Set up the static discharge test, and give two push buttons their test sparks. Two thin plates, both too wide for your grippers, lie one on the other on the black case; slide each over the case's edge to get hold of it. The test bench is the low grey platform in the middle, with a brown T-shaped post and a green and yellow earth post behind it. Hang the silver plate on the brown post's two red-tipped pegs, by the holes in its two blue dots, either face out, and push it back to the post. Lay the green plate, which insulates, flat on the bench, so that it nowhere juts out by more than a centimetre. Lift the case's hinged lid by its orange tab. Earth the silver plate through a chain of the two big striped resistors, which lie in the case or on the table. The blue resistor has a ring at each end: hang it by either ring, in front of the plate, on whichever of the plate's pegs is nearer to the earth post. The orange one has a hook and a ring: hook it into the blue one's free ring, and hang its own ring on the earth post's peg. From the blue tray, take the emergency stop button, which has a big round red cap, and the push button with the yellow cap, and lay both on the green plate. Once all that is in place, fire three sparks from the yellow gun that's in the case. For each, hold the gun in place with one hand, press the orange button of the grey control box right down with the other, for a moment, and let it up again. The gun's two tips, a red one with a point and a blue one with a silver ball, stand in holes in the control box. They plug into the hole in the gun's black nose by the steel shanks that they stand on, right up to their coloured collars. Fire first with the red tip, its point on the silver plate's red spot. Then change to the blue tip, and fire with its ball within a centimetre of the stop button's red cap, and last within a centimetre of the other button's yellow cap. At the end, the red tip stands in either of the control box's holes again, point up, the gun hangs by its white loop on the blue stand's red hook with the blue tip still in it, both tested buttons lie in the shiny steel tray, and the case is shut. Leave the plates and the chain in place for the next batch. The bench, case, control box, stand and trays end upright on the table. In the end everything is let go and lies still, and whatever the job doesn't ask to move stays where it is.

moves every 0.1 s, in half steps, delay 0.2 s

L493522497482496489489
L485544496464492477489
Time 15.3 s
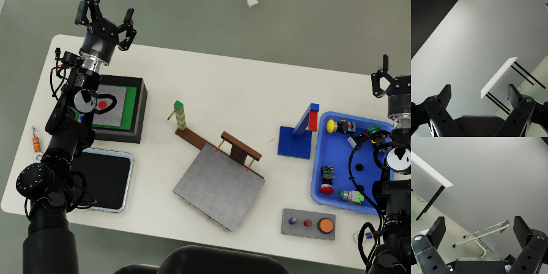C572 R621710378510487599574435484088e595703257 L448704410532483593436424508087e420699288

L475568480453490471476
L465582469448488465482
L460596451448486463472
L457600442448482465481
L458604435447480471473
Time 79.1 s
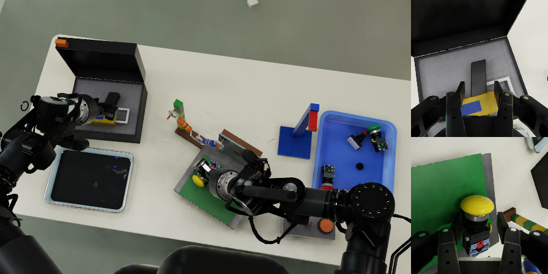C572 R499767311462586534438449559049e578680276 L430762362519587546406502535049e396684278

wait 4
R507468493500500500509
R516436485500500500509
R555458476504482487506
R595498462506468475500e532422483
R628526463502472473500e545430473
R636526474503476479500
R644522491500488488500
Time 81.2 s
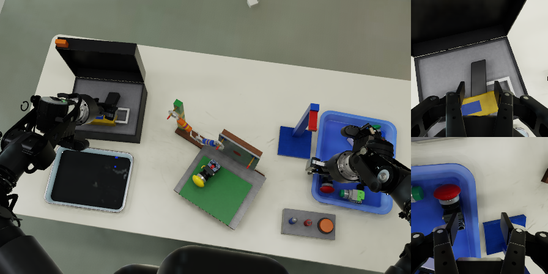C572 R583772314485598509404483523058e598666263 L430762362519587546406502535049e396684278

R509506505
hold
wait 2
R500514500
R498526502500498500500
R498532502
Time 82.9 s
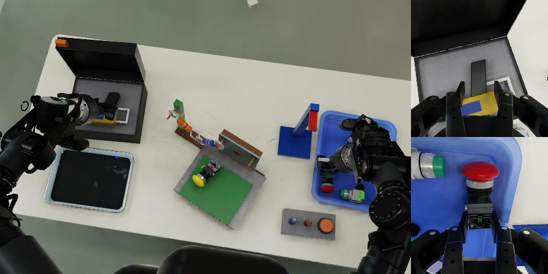C572 R591784319490599504401490511033e589679271 L430762362519587546406502535049e396684278

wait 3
R501472496
R501444492
R465428485501510506490
R427430474500520512490
R399438458500524512490
R392444453501528508490
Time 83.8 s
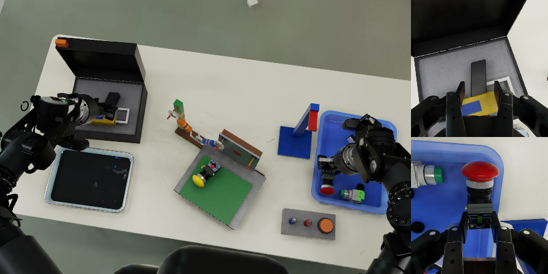C572 R586775316488599503402487517033e592669268 L430762362519587546406502535049e396684278

R385452444498534502490e486426488
R387456444500538498490e469432498
R382462443499538494490
R380468443497542492490
R376476452495548491490
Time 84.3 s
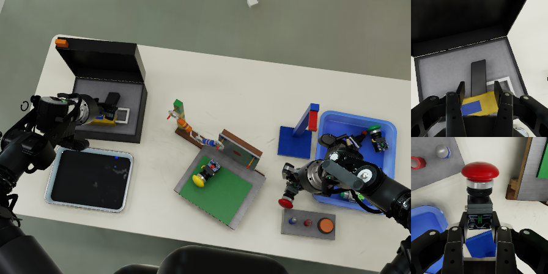C572 R558763303486599508414484548033e590653266 L430762362519587546406502535049e396684278

R372480458495552491490e389476541
R375490488499556494490e381490540
R384498521503558495490
R423522526504536499490
R463546512502512500490
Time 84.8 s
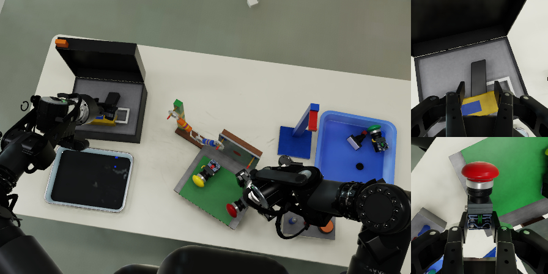C572 R528759296497600509448490585033e570648273 L430762362519587546406502535049e396684278

R492542501e467522511
R497528496e474506504
R500510502500500500520
R498502502500500500520
R500500500500502500517
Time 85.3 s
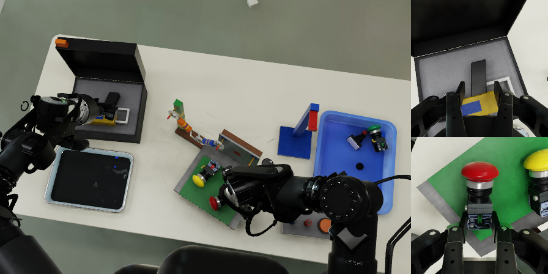C572 R520767298498599511458489590034e560654277 L430762362519587546406502535049e396684278

hold
hold
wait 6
R500470500
R500440498
R535446479496490499500
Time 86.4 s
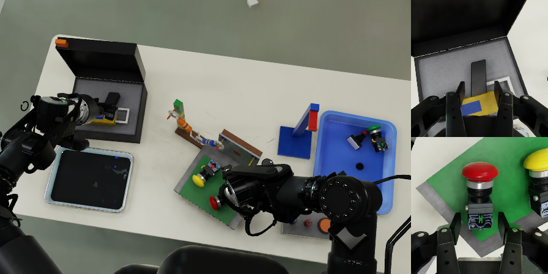C572 R520766298498599510459490591052e561653277 L430762362519587546406502535049e396684278

R570468457490480498500
R605486448487484496482e551452464
R620490452489488496482e555456459
R630504462493494495489
R629516469496498499500
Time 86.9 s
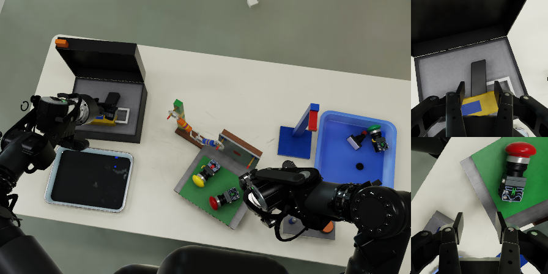C572 R535758289499600503448497586041e569643271 L430762362519587546406502535049e396684278

R621538470
R615556469e553524488
R591556472e534530499
R572548479
R537526488
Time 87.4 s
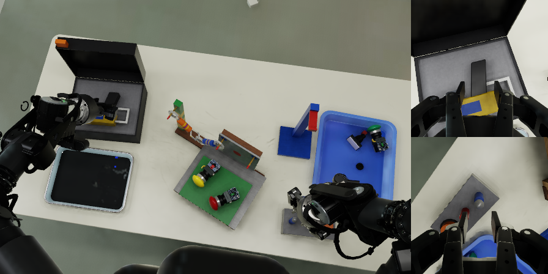C572 R565765282500600501446499584035e584643264 L430762362519587546406502535049e396684278

R513510492
hold
hold
R500520500 L501512506
R500540500 L502524514500500502500
R500552498 L505530518
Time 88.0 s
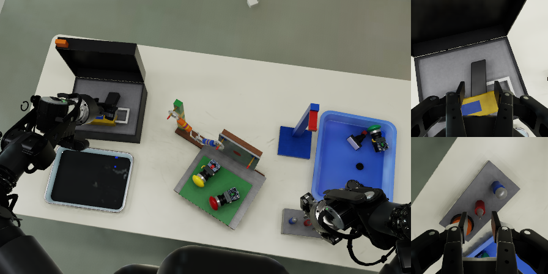C572 R572770280500600501447499585035e587647265 L430762362519587546406502535049e396684278

R499552496 L507530519500500502500e526498524
R499532496498498498465 L507530519e528496526
R501512496498498498465 L506526523503502504500
R502502500498498500479 L504518512500502502460
R502502500500500500484 L501514496498500502460
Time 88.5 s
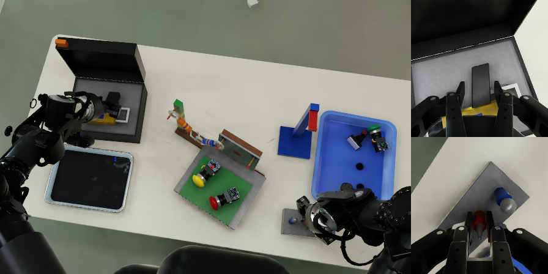C572 R572780280500600500447500584019e586654269 L431769367518587547406500535049e401686283

R502502500500500500484 L498502498500500500462
R502502500500500498484 L498502498500500500471
L496502499498500500471
L496502499498498502471
L496502499
